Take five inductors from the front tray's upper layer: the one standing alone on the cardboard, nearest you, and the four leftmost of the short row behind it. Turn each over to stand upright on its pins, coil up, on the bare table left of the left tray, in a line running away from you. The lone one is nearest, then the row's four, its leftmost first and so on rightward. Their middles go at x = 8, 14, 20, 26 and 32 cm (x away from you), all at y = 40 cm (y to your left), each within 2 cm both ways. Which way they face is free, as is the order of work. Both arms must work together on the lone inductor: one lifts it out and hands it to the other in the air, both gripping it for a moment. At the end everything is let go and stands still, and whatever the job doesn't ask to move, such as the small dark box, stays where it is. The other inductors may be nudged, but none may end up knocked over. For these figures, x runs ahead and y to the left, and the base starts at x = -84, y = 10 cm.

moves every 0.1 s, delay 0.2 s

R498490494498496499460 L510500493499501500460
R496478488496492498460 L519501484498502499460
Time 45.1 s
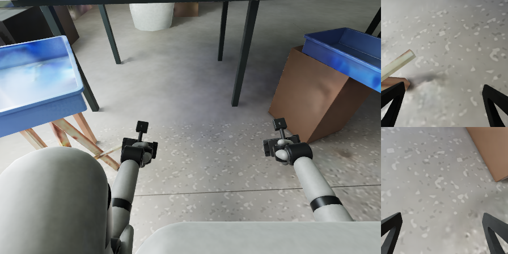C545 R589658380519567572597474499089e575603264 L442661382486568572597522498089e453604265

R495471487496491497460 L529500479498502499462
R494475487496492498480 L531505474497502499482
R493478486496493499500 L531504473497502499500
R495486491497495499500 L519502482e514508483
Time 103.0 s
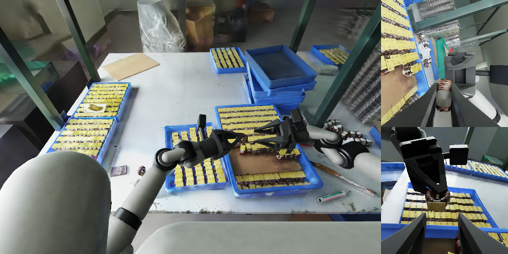C545 R551611350403521510505478597035e614569265 L535613352591509541522407472015e449602260

R513503500498501487500 L466501504502501513500
R512504500497501487500 L466501503502501513500
R514504501497502486500 L464500504502501514500
R513503501498502488500 L466500505502501514500
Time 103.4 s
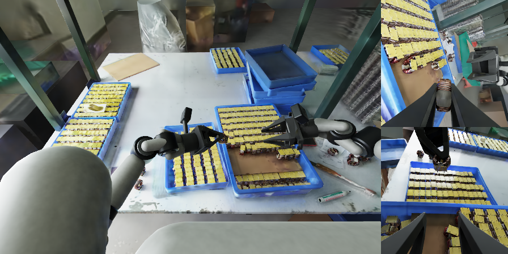C545 R557612351409540510503481598035e618559265 L522614353588525540539413468015e439596261

R513503501498501488500 L466501505502501514500
R513506501497501486500 L465501505503502514500e484485502
R512504501497501487500 L465501506503501513500e486486502
R513503503498502487500 L467502505503501513500
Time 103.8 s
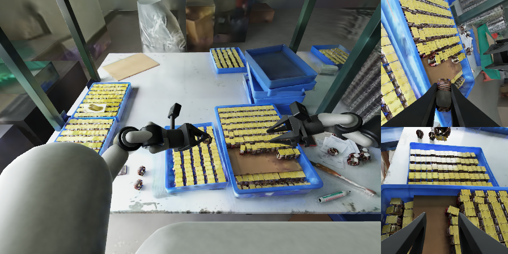C545 R562614351417555510502485599035e620553265 L508616354583541539554423466015e432590262

R514506502497502486500 L466504504502502514500
R512506501498502488500 L466503506503501514500
R511505502498502488500 L466503507503501514500
R512507502497502486500 L465508505502501514500
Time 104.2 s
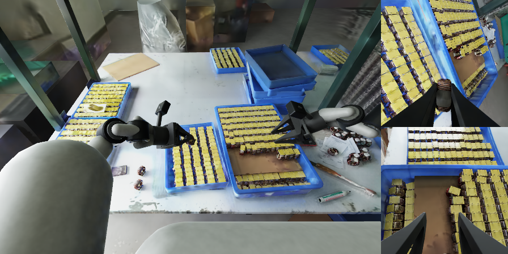C545 R567616352428569510502487599035e620548265 L495619356574554539567436463015e427584263

R511506503498501487500 L467506505502501513500
R510505503498501488500 L466508506502501513500
R510508502497501487500 L465510506502502514500
R507508501497501488500 L467510506502501513500
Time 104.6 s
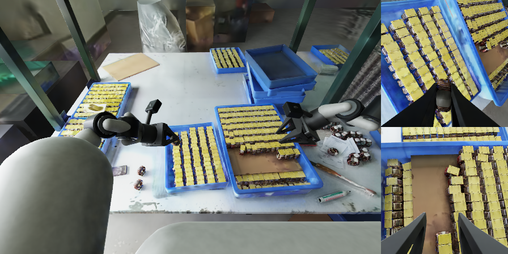C545 R573619354442581510504490599035e620546266 L483622358564566540577450459015e422579264

R506507502497501488500 L469512505502501513500
R507509502497501487500 L471517503502502514500
R505508502498501489500 L472516503502501513500
R504509502498501489500 L474516505502501512500
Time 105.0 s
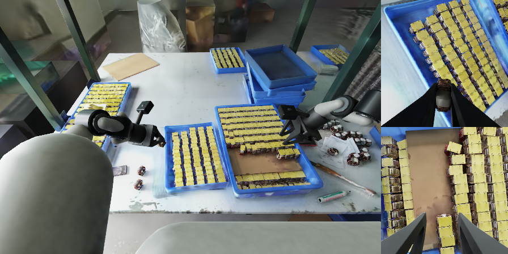C545 R577622355458590508505494600035e619546268 L470629360550577541584468457015e420574265

R505511502497501487500 L474520506502502513500
R503509502497501488500 L477521505502501513500
R502509502497501489500 L481522505503501513500
R505510502498501488500 L484524506503501513500
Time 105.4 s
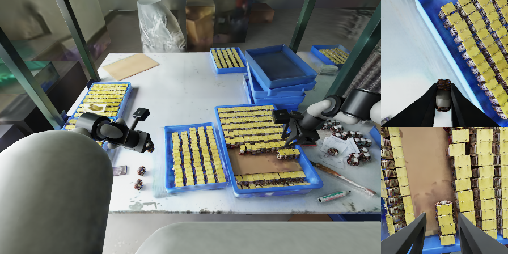C545 R579627355473596505506497600035e617548271 L459638361536584542588485455015e420573266

R504511501498501489500 L485524505502501512500
R503507500498501493500 L492512505502500506500
R503507501498502492500 L496508505
R504508502498502490500 L497510505
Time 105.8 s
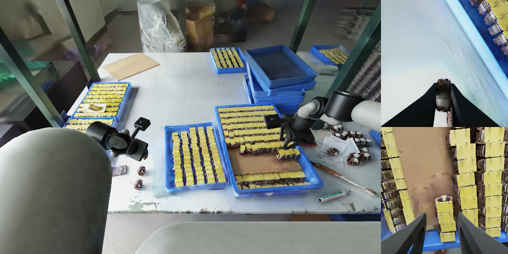C545 R580631356486599502506498600035e615550275 L454648361524587542588499453015e421574267

R501509501498501491500 L496514502
R501507500498501493500 L499512501
R503504501499501495500 L501507501
R503504501 L502505501
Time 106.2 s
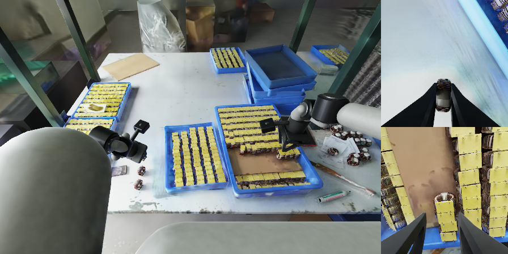C545 R581634356497600500507500600035e613552277 L452652363522587544589501454015e422576267

R502506500 L502504501
R502508499 L501505501
R502509499 L501505501
R502510498 L502505500
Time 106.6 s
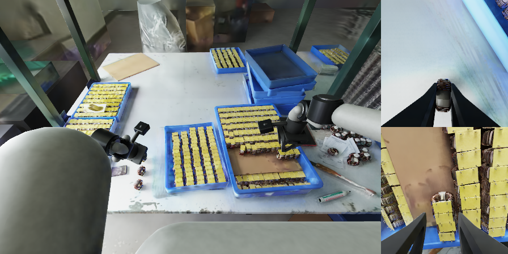C545 R581635357499600500508500600035e612553279 L452654363522587544589501454015e423577267

R501507499 L502503500
R501505498 L502501501
R501503499
R501502499 L502499500
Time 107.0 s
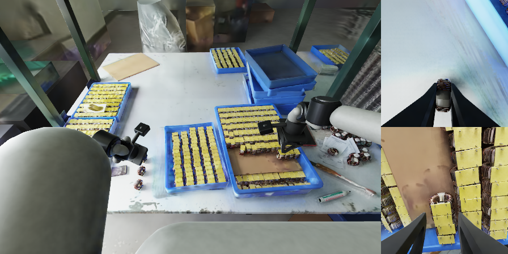C545 R581636357499600500508500600035e611553279 L452655363522587545589501454015e424577268

R501502499
R501502499
R501502499
hold
hold
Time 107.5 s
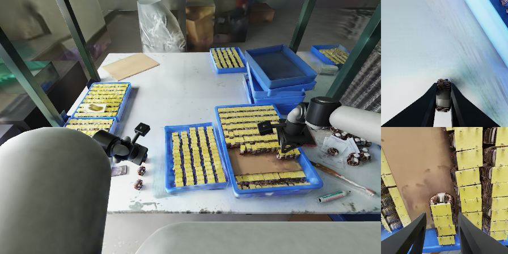C545 R582637357500600500508500600035e611553279 L452655364523587545589501454015e424577268

hold
hold
R500502499500492500500 L501499500500500500523
R500505499500483500500 L500500500500500500523
R502507498500488500500 L500500500500500500516
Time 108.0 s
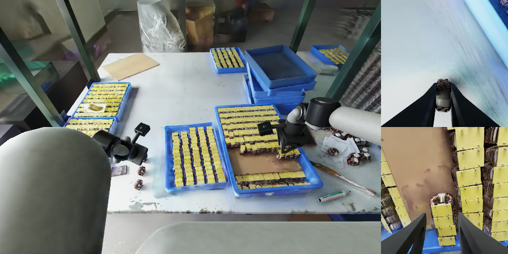C545 R581637357499600500504500600035e611554279 L452655364523587545589501454022e424577268

R505506499
R504506499
R501506500
R500505500 L500495500
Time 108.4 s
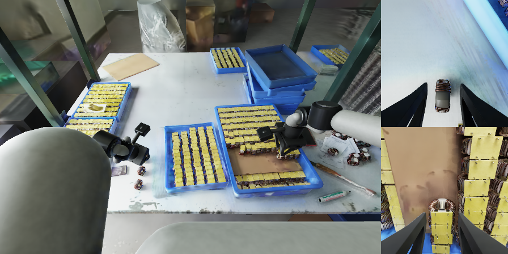C545 R582640356500600500493500600035e611554278 L452655364523586545589500454037e424577268

R499504500 L500491501
R500501500500500500495 L500484502
R500500501500500500495 L500477502
R500499501500500500490 L504469501499499494500
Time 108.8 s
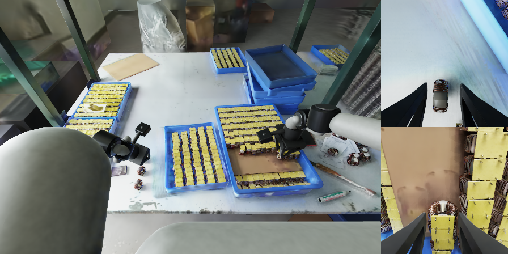C545 R582642356500600500493500600034e611555279 L454654363524587543588499453037e423576267

R500498501500500500490 L505460504499498487500
R500494501500500500490 L509460502499498484500
R500491500500500500490 L514465496498498483500
R498484500501500508495 L520470492497499483500
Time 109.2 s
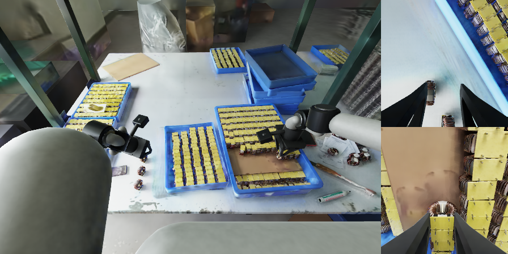C545 R582642356500600500494500600026e611555278 L457640364537582543588485455037e420573266

R497477500502499516490 L522474489496499483500
R500472502503499519495 L526475489497499483500
R501474500503500519495 L527476489497499482500
R494475499503499520495 L529481488497498482500
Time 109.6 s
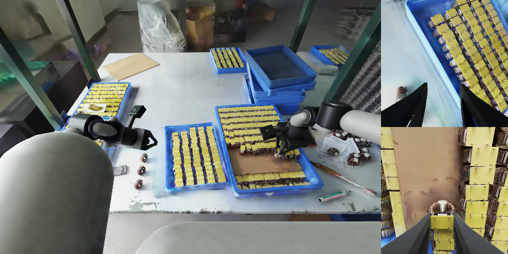C545 R580636356482598502492497600024e614552275 L467629361556572541582461458037e419573263

R491477496502499520505 L529483489497498483500e507516490
R490477498502499520500 L532484489497498483500
R491476499503499520500 L533485489497498483500
R490479498503500519500 L534487488498498482500
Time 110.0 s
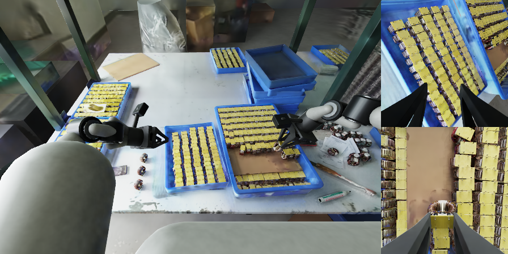C545 R575627356455589504491491599024e617549271 L480622356572557540569439461037e420578260

R488481497502500519500 L533488490498498482500
R485482498502499520500 L533490491498498482500
R484482498502499520500 L534489491498498483500
R482485497502499520500 L537490490498498482500
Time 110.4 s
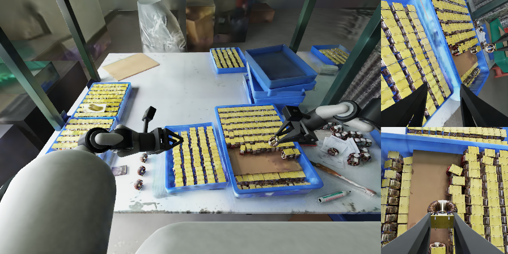C545 R570619355432573507493484599024e619551268 L492618352583539540553423465037e425586256

R479486496502499520500 L538491489497499481500
R478488496502499521500 L537493491497499481500
R478489496502499521500 L537492493498498481500
R478491496502499521500 L536493495498498481500
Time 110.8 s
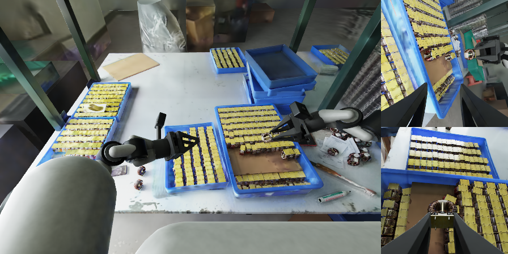C545 R562614353415551508497480598024e618557267 L508615348590519540532411469037e432593252

R477491496502498521500 L535495495497498481500
R486493498502499512500 L520497498498498489500e520513495
R487494499502499511500 L518497501499499491500e520511497
R488493499502499512500 L520497502499499490500
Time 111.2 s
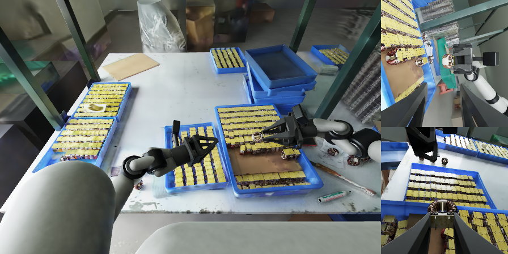C545 R554613351404528507501478598024e615566267 L521613345591498542510404473037e441600250

R485492500502500514500 L522497501499499489500
R491494500501500508500 L513497500499499494500
R494497500501500506500 L508499503
R495494501501500507500 L509498505
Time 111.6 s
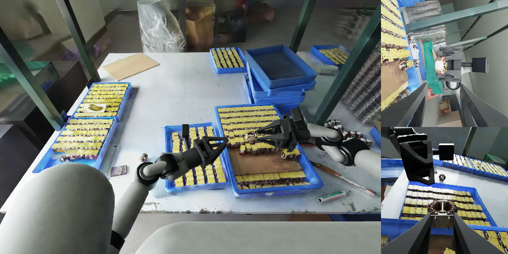C545 R549612350401515507503476597024e612572267 L528612345589487543498403474037e448604250

R494493501501500508500 L512499504
R495494501502499506500 L508500504
R497497500501500505500 L506499504
R497495501501500505500 L506500504
